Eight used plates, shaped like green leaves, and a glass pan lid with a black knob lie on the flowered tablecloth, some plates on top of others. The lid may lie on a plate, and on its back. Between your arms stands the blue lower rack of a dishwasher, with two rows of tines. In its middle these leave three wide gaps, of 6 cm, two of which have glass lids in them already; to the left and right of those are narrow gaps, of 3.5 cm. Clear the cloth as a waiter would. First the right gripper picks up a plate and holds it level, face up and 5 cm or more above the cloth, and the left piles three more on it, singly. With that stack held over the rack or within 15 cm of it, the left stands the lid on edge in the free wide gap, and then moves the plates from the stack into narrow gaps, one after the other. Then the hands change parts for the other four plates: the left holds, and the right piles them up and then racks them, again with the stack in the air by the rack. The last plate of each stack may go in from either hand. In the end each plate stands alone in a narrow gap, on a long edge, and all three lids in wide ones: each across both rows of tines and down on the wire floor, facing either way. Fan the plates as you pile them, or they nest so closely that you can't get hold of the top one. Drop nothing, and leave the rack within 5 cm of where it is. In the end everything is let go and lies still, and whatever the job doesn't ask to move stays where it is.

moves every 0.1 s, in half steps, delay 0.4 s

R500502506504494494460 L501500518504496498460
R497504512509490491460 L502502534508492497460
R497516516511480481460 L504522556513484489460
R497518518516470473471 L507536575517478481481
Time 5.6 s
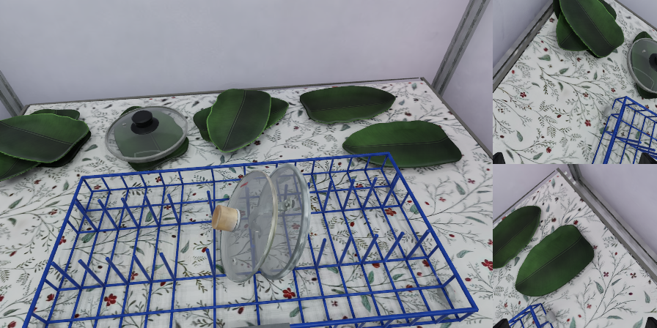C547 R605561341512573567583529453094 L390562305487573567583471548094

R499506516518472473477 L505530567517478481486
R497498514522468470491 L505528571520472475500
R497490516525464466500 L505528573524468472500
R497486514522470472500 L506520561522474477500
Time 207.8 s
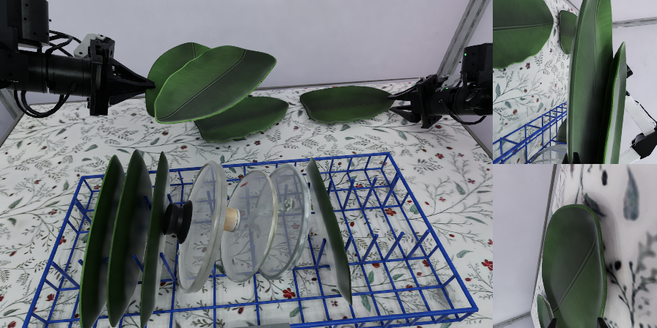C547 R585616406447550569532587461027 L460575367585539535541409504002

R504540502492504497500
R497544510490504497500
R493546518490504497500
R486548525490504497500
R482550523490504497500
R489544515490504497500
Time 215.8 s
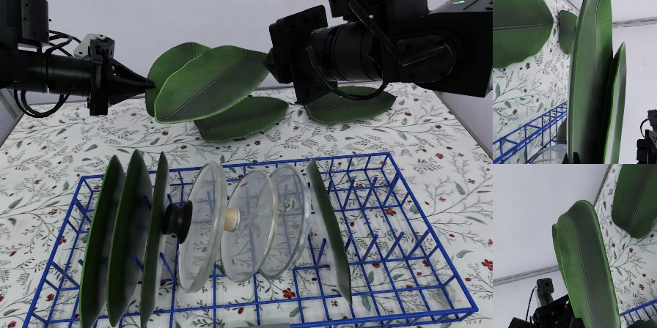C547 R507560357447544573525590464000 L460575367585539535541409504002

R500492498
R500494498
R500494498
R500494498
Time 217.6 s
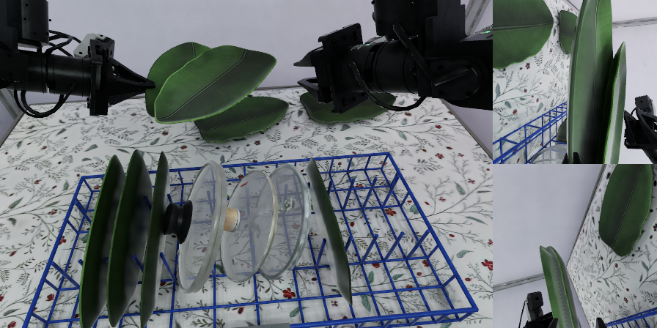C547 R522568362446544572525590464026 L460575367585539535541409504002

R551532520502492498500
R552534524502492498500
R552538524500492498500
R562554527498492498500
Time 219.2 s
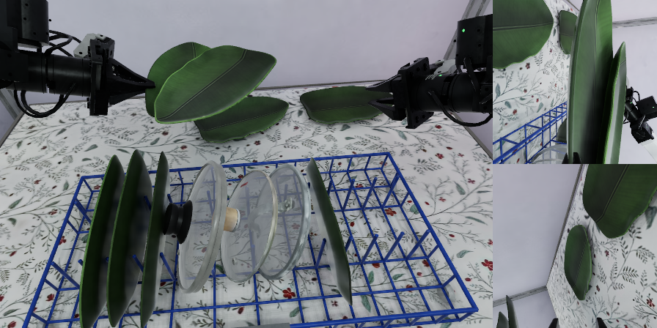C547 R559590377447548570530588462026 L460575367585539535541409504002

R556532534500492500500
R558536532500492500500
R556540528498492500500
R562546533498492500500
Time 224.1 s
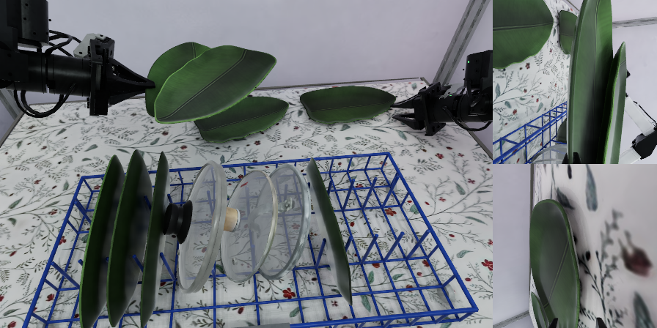C547 R587619403447552567531585457026 L460575367585539535541409504002

R508512503498506496500
R510514501496506496500
R510512501498506496500
R508512501498506496500
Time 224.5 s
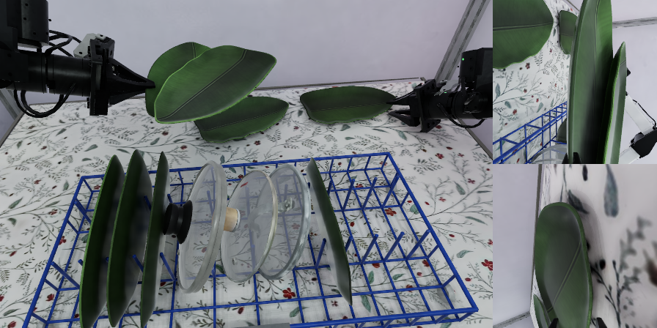C547 R585618405447551567531586459026 L460575367585539535541409504002

R508512501
R504510498
R502510498
R500508498
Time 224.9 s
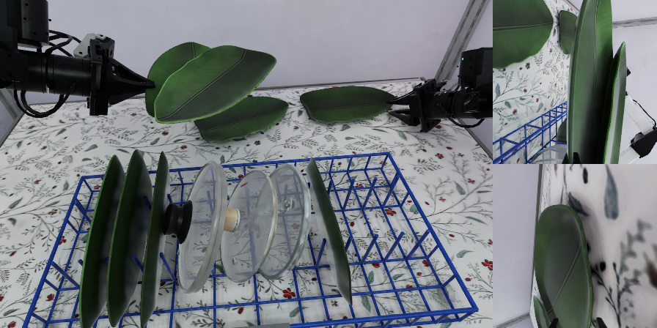C547 R586619406448552568531586459026 L460575367585539535541409504002

R498508496
R498506496
R498504496
R498504496
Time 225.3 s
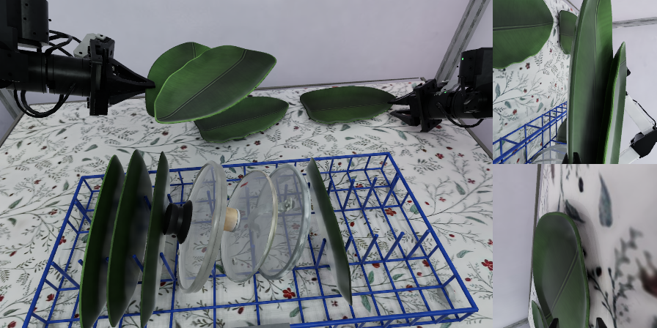C547 R586619406450553569531585458026 L460575367585539535541409504002

R498504496
hold
hold
hold
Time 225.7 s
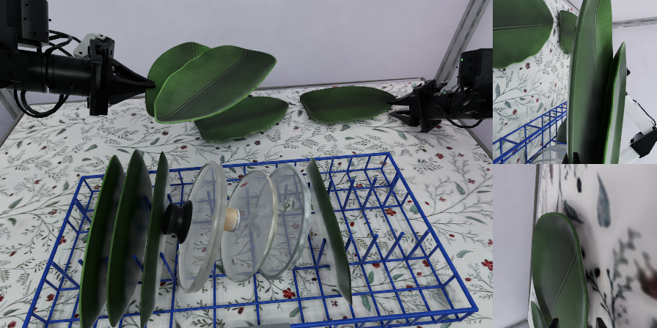C547 R586619406450553569531585458026 L460575367585539535541409504002

hold
R498502504
R495506510
R489510515
R484512521498500502500
R480504531
R478508532
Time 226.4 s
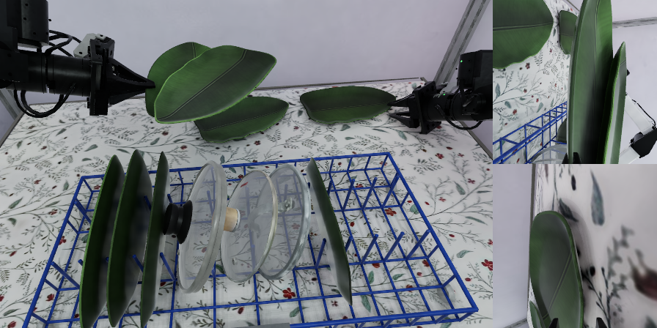C547 R586620406450553568531585457026 L460575367585539535541409504002

R484502523
R493498514496502500500
R502498504
R504496504
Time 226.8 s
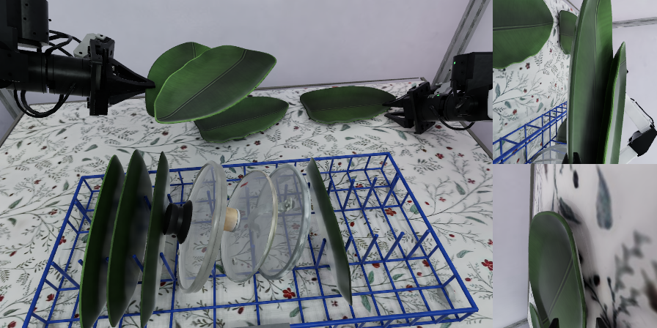C547 R583622409448551569531586459026 L460575367585539535541409504002

R504496504496502498474
R504496504496502498474
R504492506498502498486
R502494504
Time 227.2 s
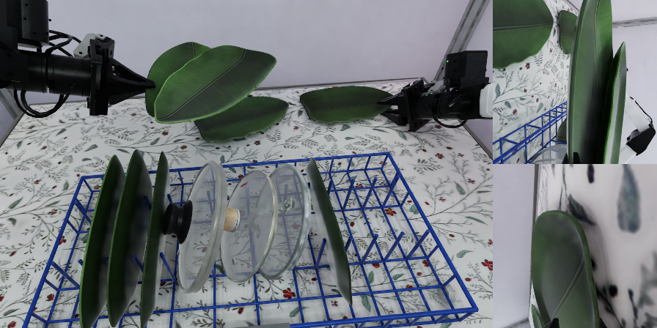C547 R582622410448551568531586459026 L460575367585539535541409504002

hold
hold
hold
R502502500
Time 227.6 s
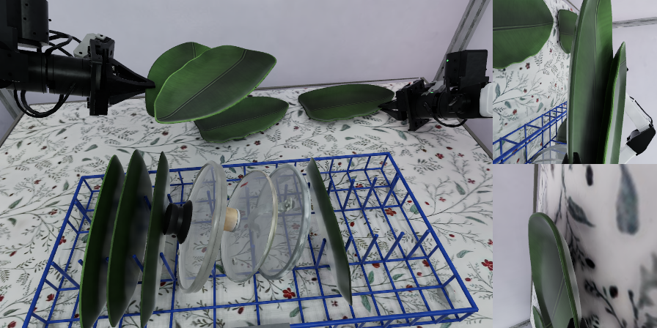C547 R582621410449552569530586458003 L460575367585539535541409504002

hold
hold
R502472502510498503497
R502444502520498507497
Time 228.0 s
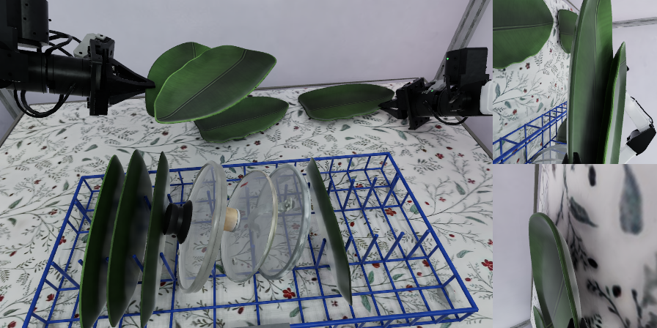C547 R582621411449552568530585457003 L460575367585539535541409504002

R506434494525498512497
R513424485529498514497
R513442487519500513497
R509458493511500509497
R510456503511498509497
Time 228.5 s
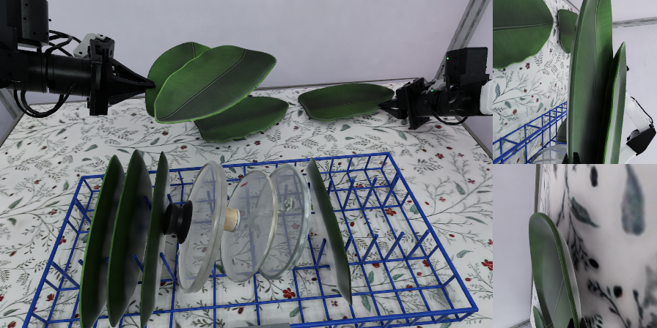C547 R582621411449551569530586458003 L460575367585539535541409504002

R510456503511498509497
R510454503511498509498
R510454503511498509497
R510454503511498509497
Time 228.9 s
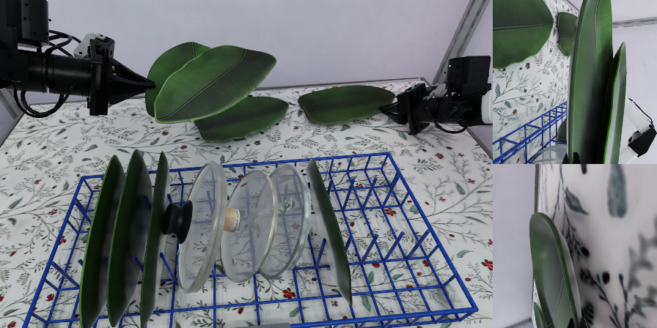C547 R582622408448549570529587460003 L460575367585539535541409504002

R510454505511498509498
R508444497507498509497
R505432490501498508498
R495394484502498506498
R485360479502498504498
R472326472506500504498
R473354480508500505498
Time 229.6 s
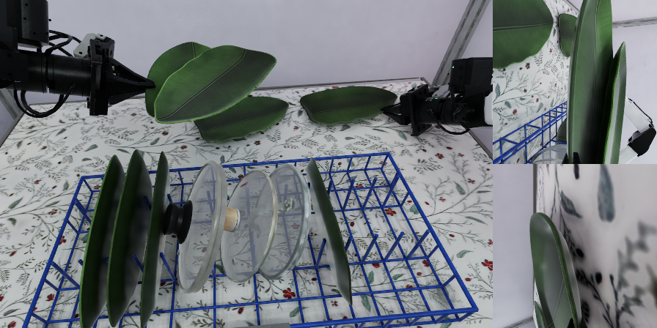C547 R583622407448549570527587460003 L460575367585539535541409504002

R470360476506500502498
R456376467
R441380454496502502498
R426362447
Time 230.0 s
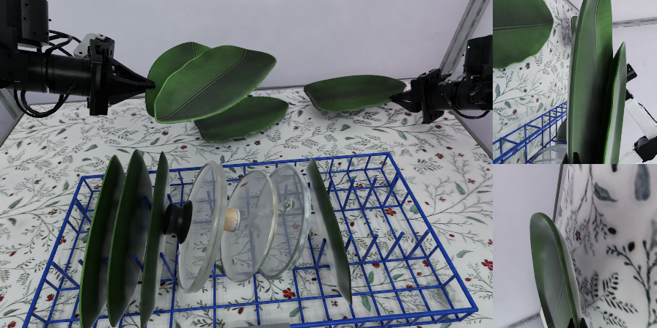C547 R584604404448548570526588460003 L460575367585539535541409504002

R418348442502504502498
R414352440504506502498
R412370436502508502498
R407394433500510502498
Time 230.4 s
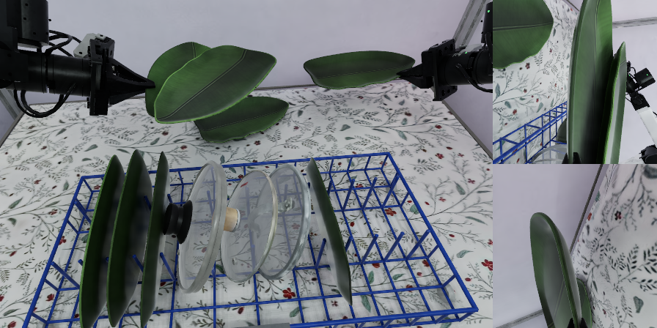C547 R580591400448549570526587459003 L460575367585539535541409504002

R401410431500510502498
R408432437500510502498
R418442444502510502498
R429446453504512502498
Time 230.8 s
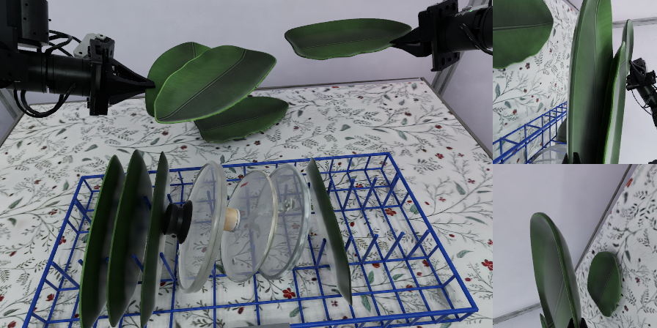C547 R565568390448546572527589462003 L460575367585539535541409504002

R456458471504512502498
R452458472506512502498
R446458468508512503498
R433454461508510505498
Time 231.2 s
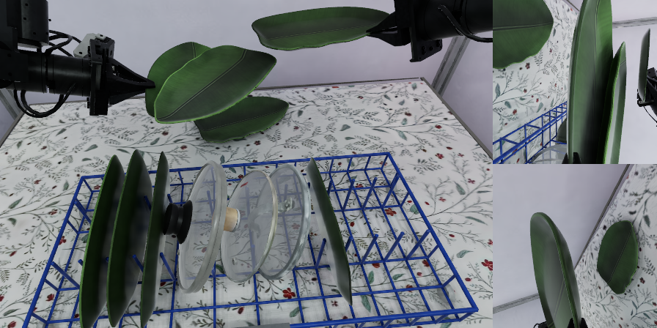C547 R551561382447547571527588461003 L460575367585539535541409504002

R442456466508508505498
R440454466510508507498
R442458468512510507498
R432460463512510507498
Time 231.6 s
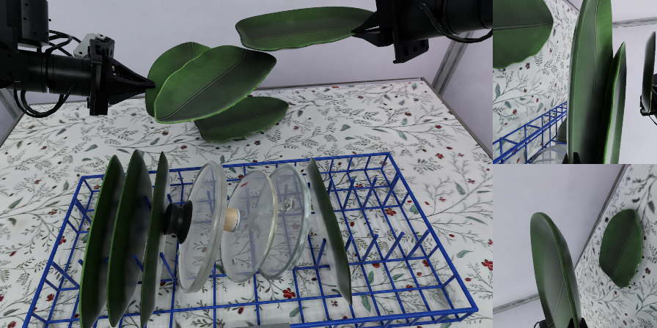C547 R541559376450548572527588460003 L460575367585539535541409504002

R444460470512508507498
R438458469513508509498
R440460474513510509498
R436462471515512511498
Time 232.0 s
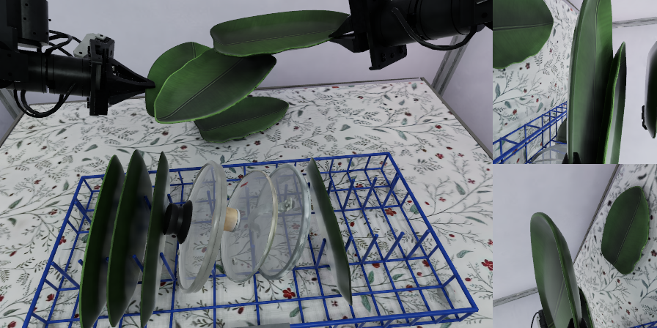C547 R533558371450549571527587460003 L460575367585539535541409504002

R442462476515510511498
R447468480513506511498
R461474487513506509498
R466476494511506509498
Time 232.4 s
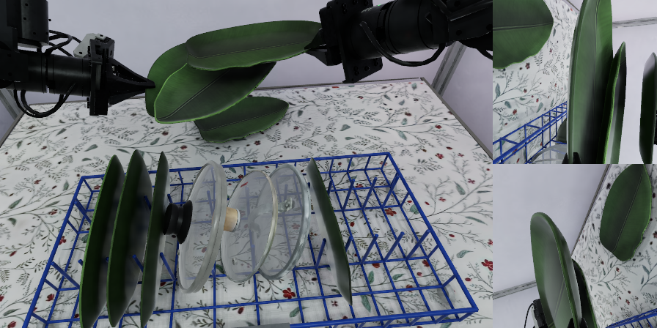C547 R523559365450549571528587460003 L460575367585539535541409504002

R466482494511506509498
R466482494509504509498
R470484496509504509498
R474486500510506507498
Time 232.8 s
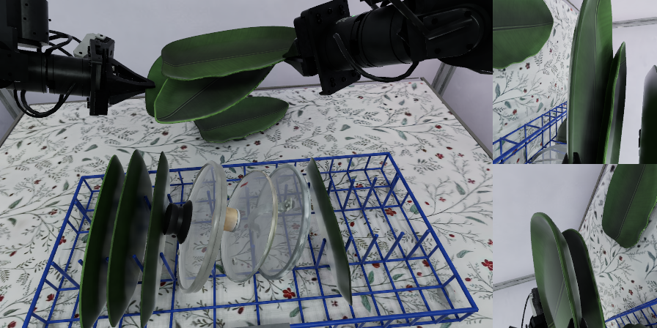C547 R515560360449548571528588461003 L460575367585539535541409504002

R476488502510506507498
R474490502508506507498
R474492500508504507498
R478494504508506507498
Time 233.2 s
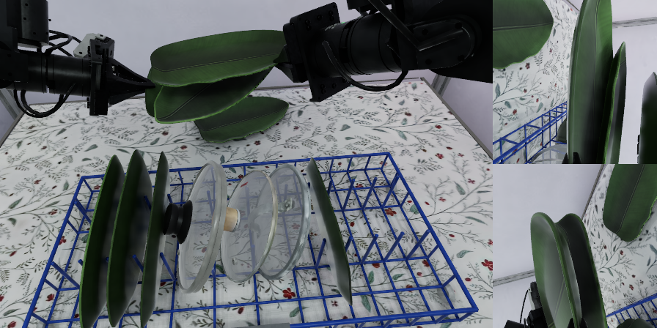C547 R511560357447548570528588462003 L460575367585539535541409504002

R481494507508506507498
R485492509508506507498
R487492511508506507498
R487492511508506507498
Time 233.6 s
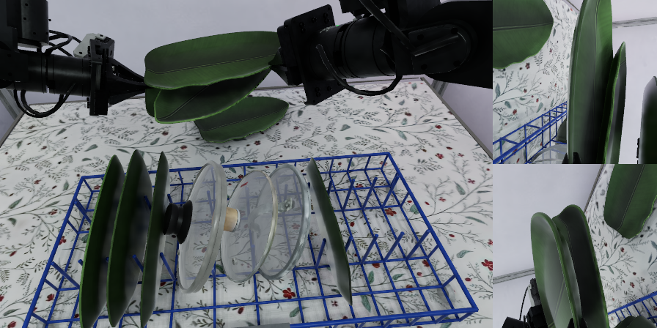C547 R509560356447547570528588462003 L460575367585539535541409504002

R487490511508506507498
R487492509506506504498
R489496507504504504498
R494502506
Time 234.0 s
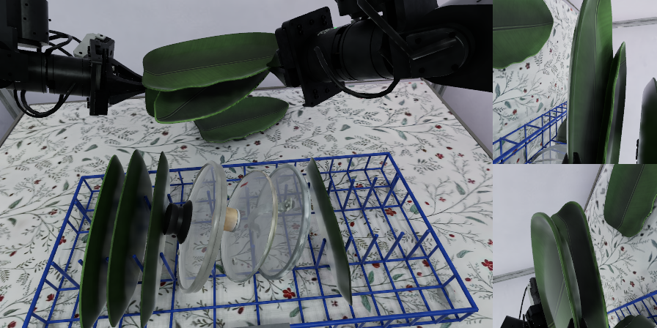C547 R509560356447547571528588463003 L460575367585539535541409504002

R498500504
R500496502
R502496500
hold
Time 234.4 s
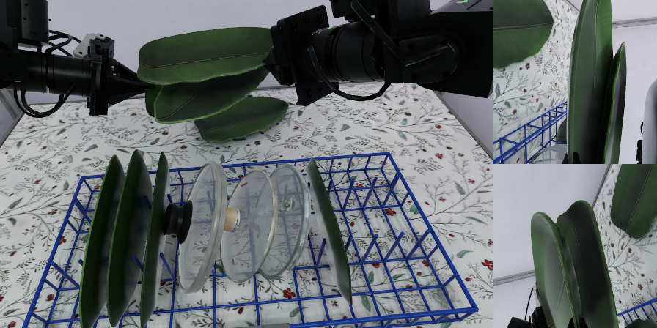C547 R507560357448544573525590464003 L460575367585539535541409504002

hold
R498504502500504502498
R496512502500508506498
R494526502499510508498
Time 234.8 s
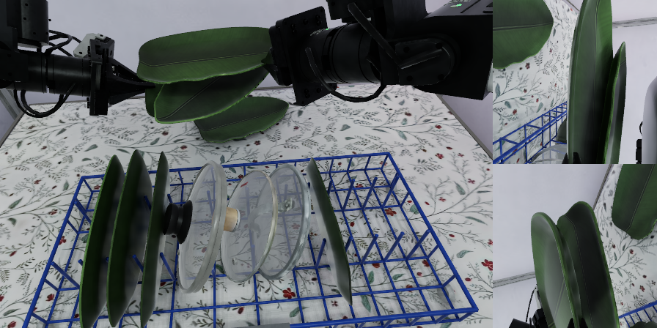C547 R507559357448543574525590464003 L460575367585539535541409504002

R492540499498508506498
R494544500498506504498
R498538500
R500530500500502500498
R500522500
R498520500
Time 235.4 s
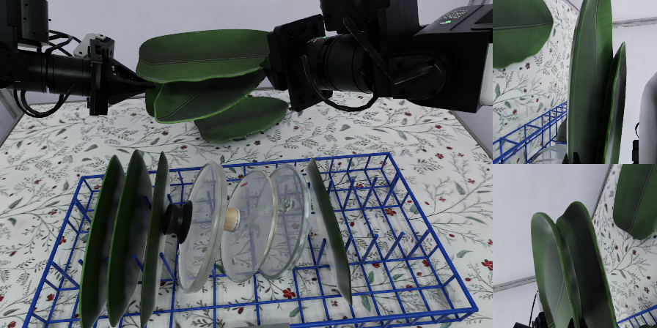C547 R506562357449542575521591464003 L460575367585539535541409504002

R498522498498500498498
R500522498
R500520496
R500516496
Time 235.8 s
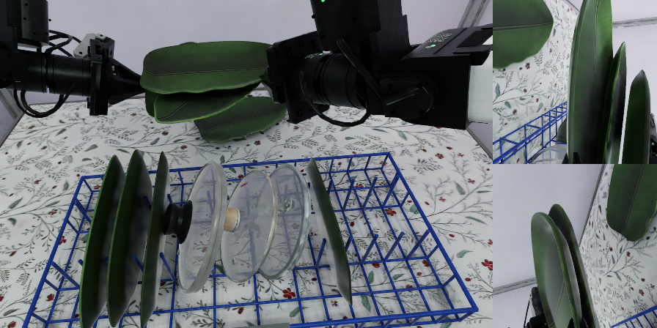C547 R506566357450542576520591463003 L460575367585539535541409504002

R502514496
R500512496498500498539
R500510496498500498539
R502510496496500496531
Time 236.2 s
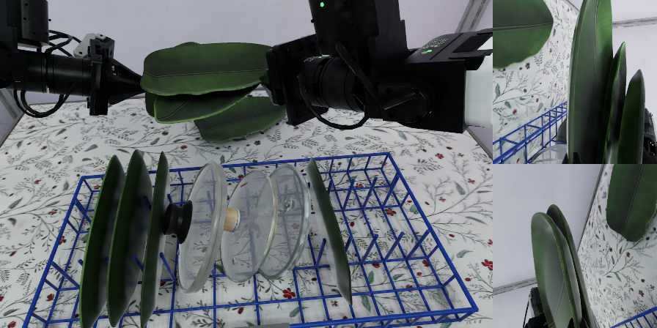C547 R506567357450542576520591463003 L460575367585539535541409504002

R505518492494500494500
R507520492493500491500 L502496502
R507520492493500491500
R507520492493500491500
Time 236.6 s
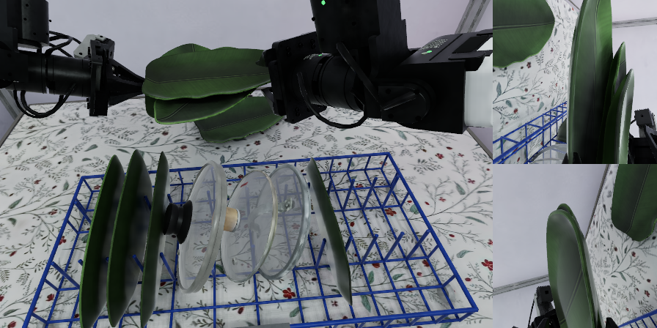C547 R506565358449539577517592465040 L460575367585540535541409505002

R507520492493500491500
R507520492493500491500
R507520492493500491500
R505516492495500492500
R504510496496500496500
R502504498
hold
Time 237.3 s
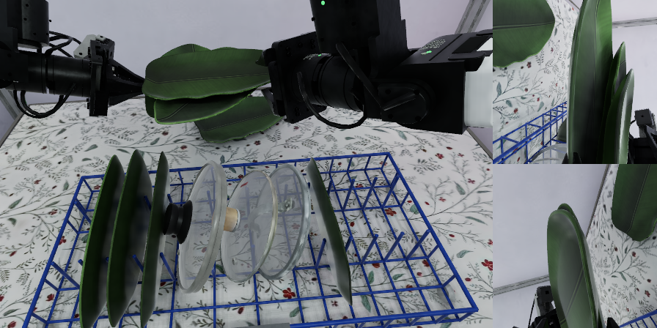C547 R506566357449540576518592464041 L460575367585540535541409505002

R500496502
R500496502
R500496502
R500496502
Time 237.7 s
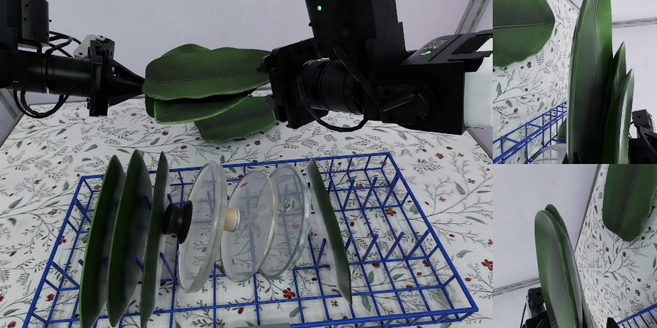C547 R506568357451543575520590462041 L460575367585540535541409505002

R500496502
R500496502
R500496502
R500496502
R511484485
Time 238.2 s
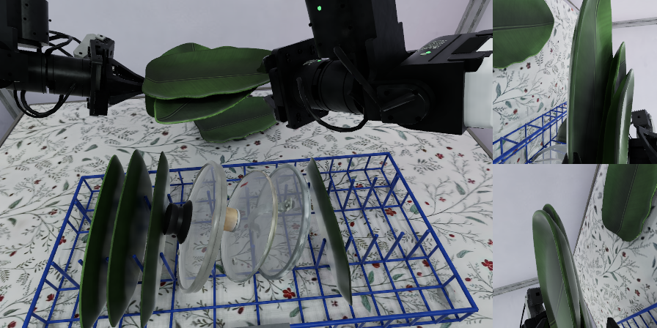C547 R506568357451543575520590462041 L460575367585540535541409504002

R522474470504500502500
R540474445502498496500
R555476426503494492500
R547476435503494492500
R550476447509484481500
R553480460512476467500
R558486468517470455500
R562482474522466451500
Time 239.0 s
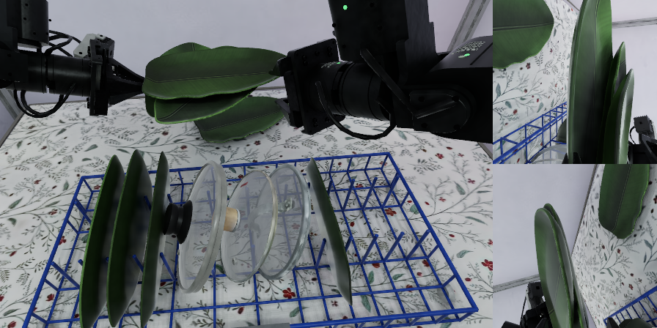C547 R512565350450543575521590462041 L460575367585540535541409504002

R557482482524466452486
R549488483524464450486
R541494485524462450490
R537492489526462450500
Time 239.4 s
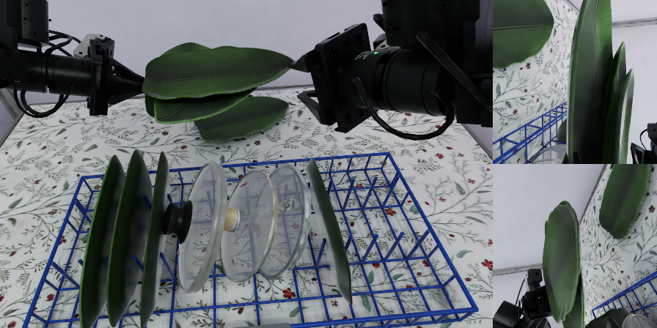C547 R518559345449543575534590472041 L460575367585540535541409504002

R535488492527460454500
R534484494529460456500
R532482496531460456500
R532480500531460458500
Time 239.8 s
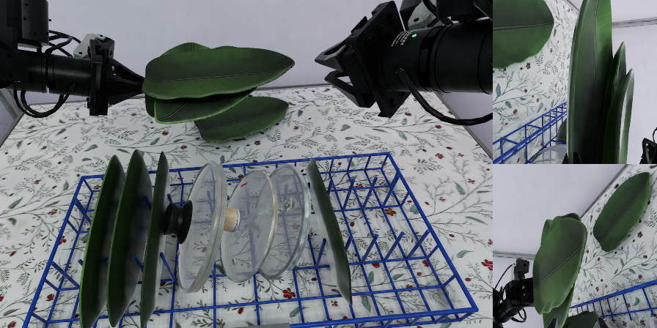C547 R526555345448545573555583489027 L460575367585540535541409504002

R528488504531460458500
R525494510531460458500
R523496514533460458500
R519498517533458460500
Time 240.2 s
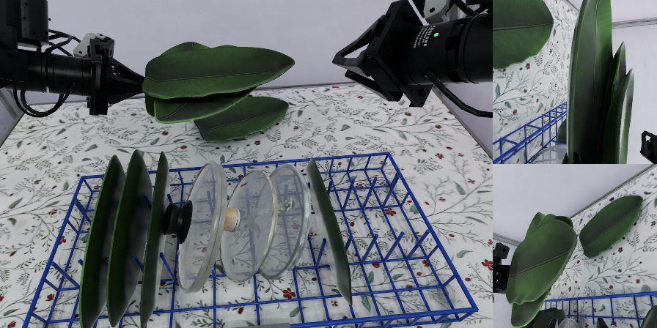C547 R532556346448547571572569507027 L460574368585540535541409504002

R514502523533458460500
R510506527533460460500
R504514530533460460500
R502518530533460460500
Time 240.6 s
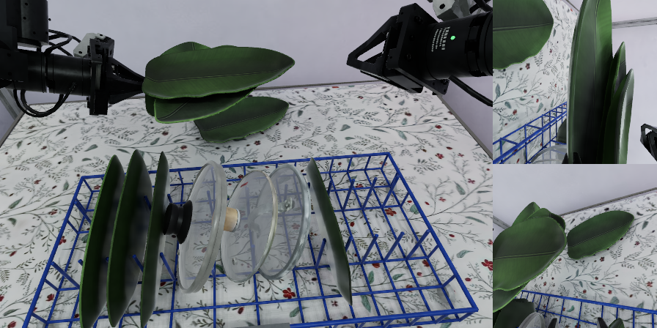C547 R538556348447548569581552527027 L460574368585540535541409504002

R500516532533458462500
R499512536535458464500
R495508536537458465500
R493510536537458465500
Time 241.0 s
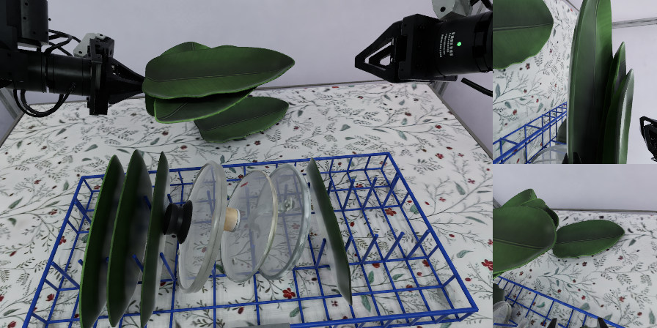C547 R541559352445550567584528547027 L460574368585540535541409504002

R492510533538458467500
R491512535538458467500
R491512535538458467500
R491514535538458467500
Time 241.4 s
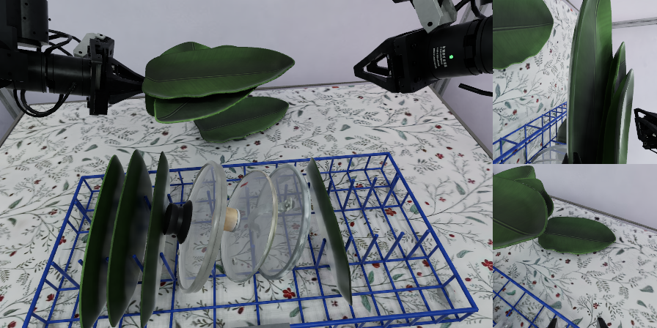C547 R543564357444552564577505563027 L460574368585540535541409504002

R489512535538458469500
R490512533538458469500
R490514533538458469500
R488514533538458471500
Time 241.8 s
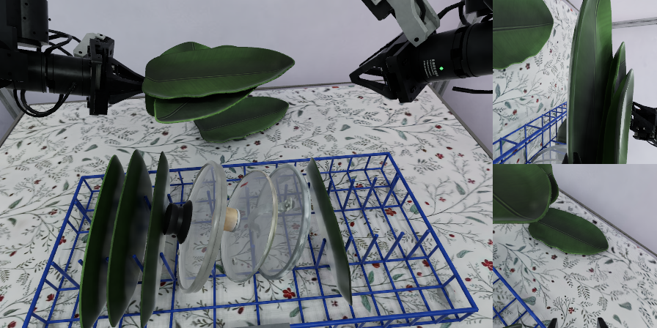C547 R543567361443553563567485573027 L460574368585540535541409504002

R488516533538458471500
R487516535538458471500
R486516533538458471500
R486516533538458471500
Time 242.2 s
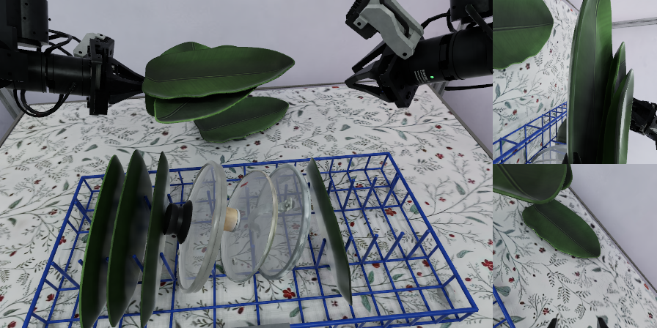C547 R542572365441553561549464579027 L460574368585540535541409504002

R486516531538458473500
R486520531538458473500
R488520531538458473500
R486522531538456473500
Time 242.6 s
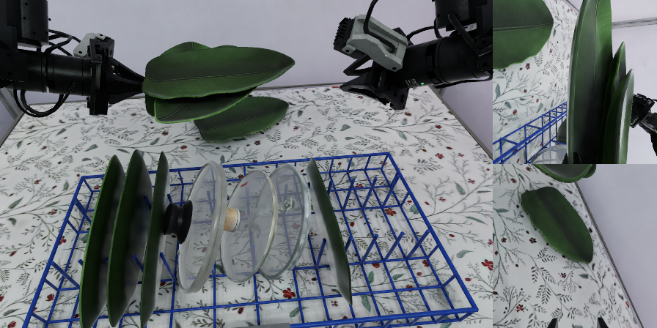C547 R541576369440554559528445579027 L460574368585540535541409504002

R486520531538456475500
R486520531538456475500
R484526529538458475500
R484530527538458475500
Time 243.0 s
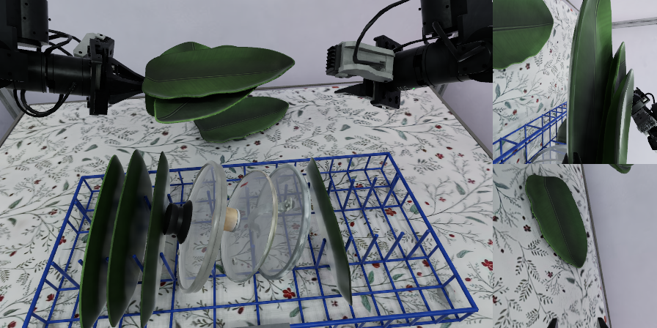C547 R540580373438554557505430571027 L460574368585540535541409504002

R482536529538458475500
R480540533536458475500
R475550544534462478500
R472558550530466480500
